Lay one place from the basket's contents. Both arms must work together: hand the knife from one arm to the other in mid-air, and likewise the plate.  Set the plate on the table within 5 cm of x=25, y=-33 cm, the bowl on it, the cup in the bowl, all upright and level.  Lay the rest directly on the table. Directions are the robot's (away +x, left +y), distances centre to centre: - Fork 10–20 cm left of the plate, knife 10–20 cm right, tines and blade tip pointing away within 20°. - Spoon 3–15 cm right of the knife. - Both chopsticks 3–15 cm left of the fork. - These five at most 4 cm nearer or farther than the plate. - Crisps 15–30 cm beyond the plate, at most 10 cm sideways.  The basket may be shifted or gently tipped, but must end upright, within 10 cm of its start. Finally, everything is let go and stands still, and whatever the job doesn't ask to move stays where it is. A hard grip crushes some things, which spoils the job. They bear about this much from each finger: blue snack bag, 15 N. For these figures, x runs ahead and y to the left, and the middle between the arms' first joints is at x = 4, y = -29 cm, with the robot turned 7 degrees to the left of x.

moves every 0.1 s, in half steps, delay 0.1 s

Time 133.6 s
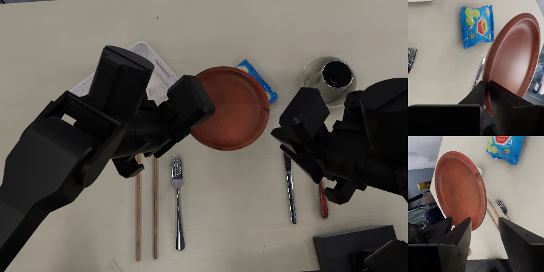C575 R526632285440571537554570453029 L492637290554579531569438538003

R491516511
R494510506
R494508506
R494508506502500498500
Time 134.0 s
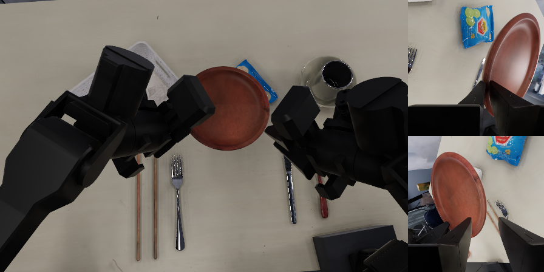C575 R524633286440571537554570453028 L492637290554579531569438538003

R493512507
R493510507
R494508506
R494508504
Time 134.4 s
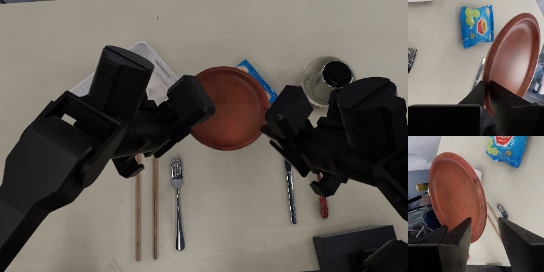C575 R523636288441571538555570454028 L492637290554579531569438538003

R494508504
R496508506
R496506504
R496506504
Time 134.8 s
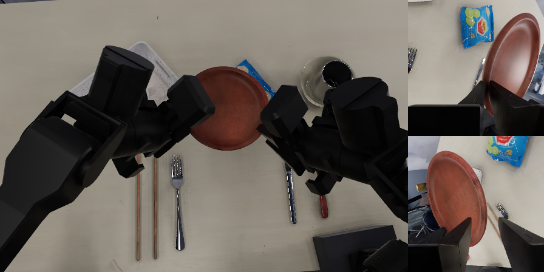C575 R522637288441571538555570454028 L492637290554579531569438538003

R494506504
R494508504
R496506504
R494506504
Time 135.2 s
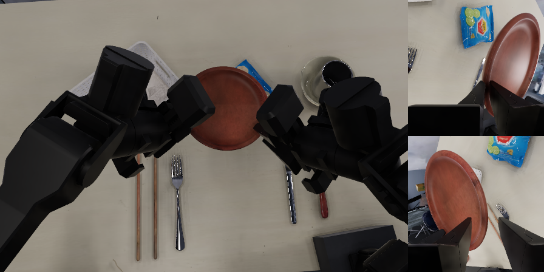C575 R521638289441572538555570454028 L492637290554579531569438538003

R494506504
R496506504
R498502504500500500471
R500502502500500500472
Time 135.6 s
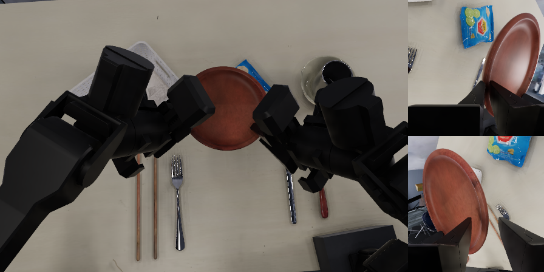C575 R520639290441571537555570454008 L492637290554579531569438538003

R500500500500500500487
hold
hold
hold
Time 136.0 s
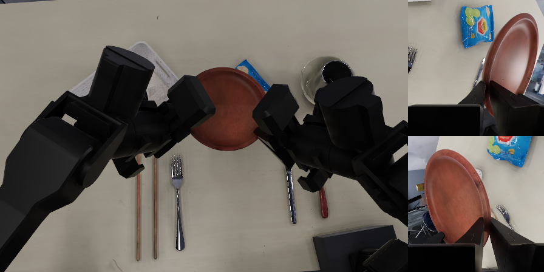C575 R520639290441571537555570454003 L492637289554579530569438537003

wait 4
L500500500500500500521
L502500500500500500521
L500500500500500500517
hold
hold
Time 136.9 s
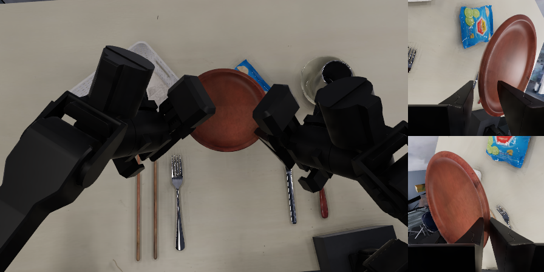C575 R520639290442572538555569453003 L492637290554579531569438537023

hold
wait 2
L489484491
L477466486
L471456484
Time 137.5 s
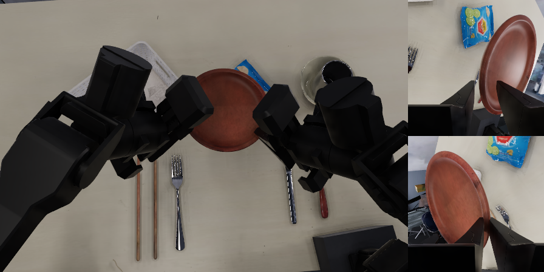C575 R520639290441572538555569453003 L490634288554579531569438538023

L473460484
L485476491
L494492496
hold
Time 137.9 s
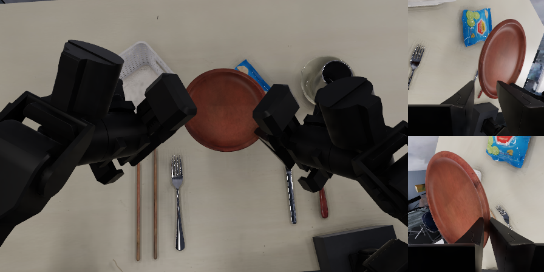C575 R520639290441572538555569453003 L487629286554579531569438538023

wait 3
R500512496500496498497
R505544484499488490497
R515584469498476480497
R524614454496466474497
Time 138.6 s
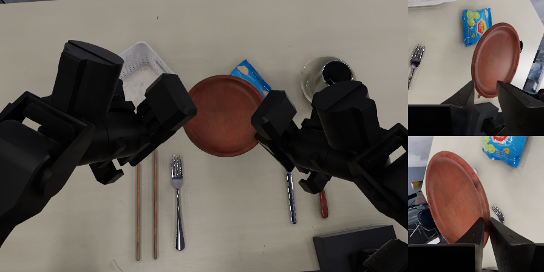C575 R522650286444577530566563459003 L487629286554579531569438538023

R531626440496460474497
R538624429494458473497
R540610427494460477497
R533584438495468484497
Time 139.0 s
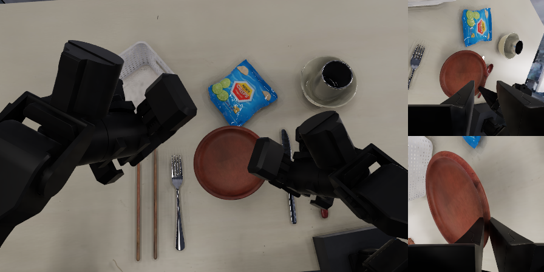C575 R528671273451586514583551476003 L487629286554579531569438538023

R521550460497480492497
R509520485498492496497
R502504496
hold
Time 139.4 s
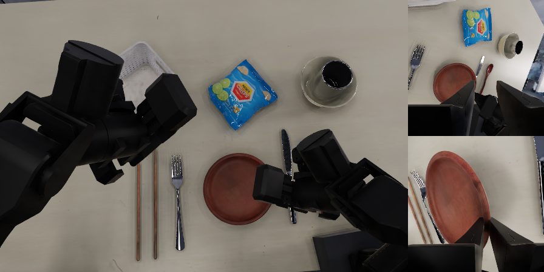C575 R531677268453588508586547483003 L487629286554579531569438538023

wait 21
R500512500
R500524498
R500530498
R500530498
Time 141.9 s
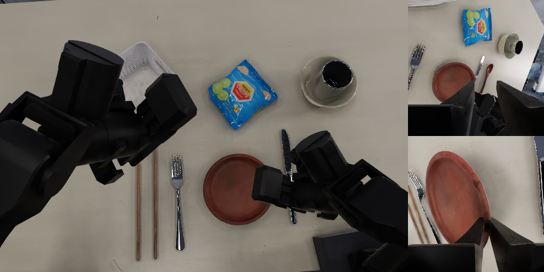C575 R531682268453588508586547483003 L487629286554579531569438538023

R500532498
R500532500
R500530500
R502532498
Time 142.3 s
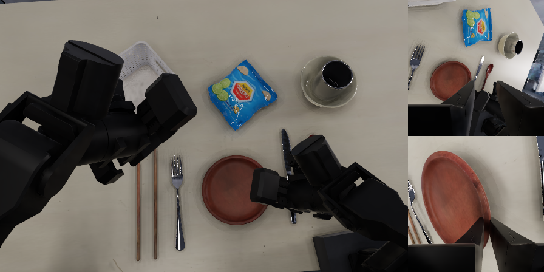C575 R531686269453588509586548483004 L487629286554579531569438538023

R502530496
R502518496
R502506496
R502502498498500500518
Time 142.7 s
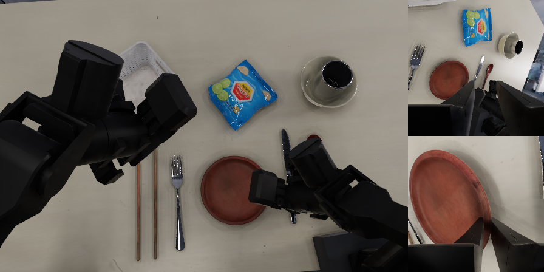C575 R531690269453588509586548483004 L487629286554579531569438538023

R502502498498500500518
R502502498498500500515
hold
hold
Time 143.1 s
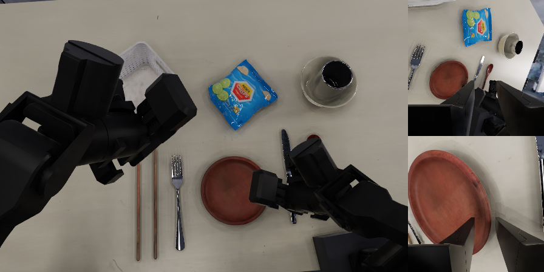C575 R531690268453588508586548483021 L487629286554579531569438538023

hold
hold
R506488498
R510472497
R514460497
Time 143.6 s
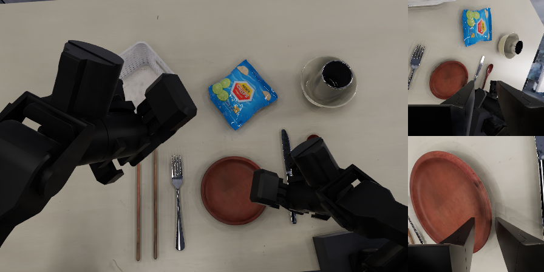C575 R532687268453588508586548482021 L487629286554579531569438538023

R516454495
R516456497
R514462497
R508478499
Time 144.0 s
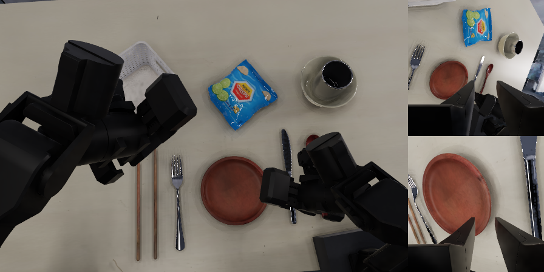C575 R535679268453588508586548482021 L487629286554579531569438538023

R502494498
hold
hold
hold
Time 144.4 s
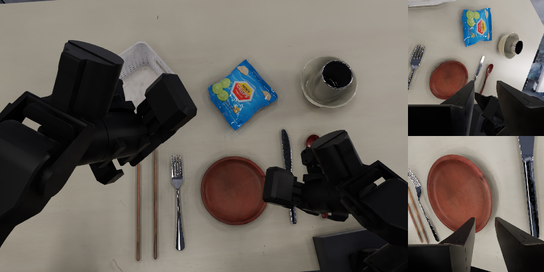C575 R535678267453588508586548483021 L487629286554579531569438538023

hold
R505496514498508498500
R518486556496530496500
R542476608495558490500
R571472644491580487500
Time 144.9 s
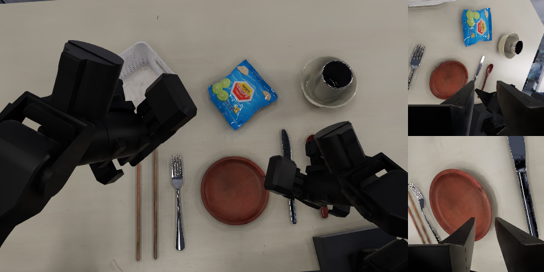C575 R539676278458589514582545465021 L487629286554579531569438538023

R604474659489592487500
R630480653489596487500
R640486632491588487500
R627492598493572491500
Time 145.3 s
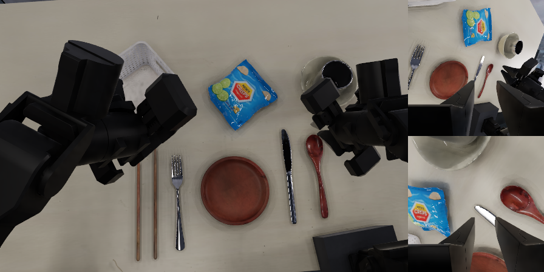C575 R563672307481594528547534419021 L487629286554579531569438538023

R586496557494546496500
R536498521498520498500
R508500505
hold
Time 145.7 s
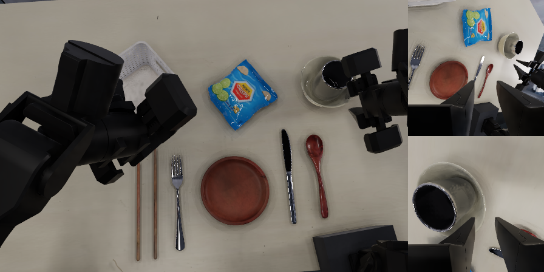C575 R574672314489595529531531410021 L487629286554579531569438538023

hold
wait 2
R498512502
R498524506
R498530506
